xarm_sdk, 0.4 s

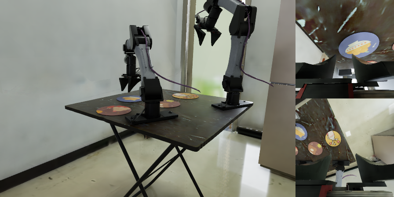R 273 -273 317, 50 0 -86, -1 -100 -1, 87. L 424 175 45, -4 3 -100, -95 -32 2, 56. Camera -736 627 289, 87 -44 -23, -45 -89 1
right.set_servo_cartesian([272.9, -273.0, 317.2, -179.6, -30.2, -0.8])
right.set_gripper_position(850)
left.set_servo_cartesian([424.3, 175.4, 45.1, 178.6, 2.4, -71.1])
left.set_gripper_position(546)

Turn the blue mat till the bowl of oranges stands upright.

right.set_servo_cartesian([272.9, -273.0, 317.3, -179.6, -30.2, -0.8])
left.set_servo_cartesian([428.9, 180.6, 45.3, 177.8, 0.6, -81.2])
left.set_gripper_position(551)
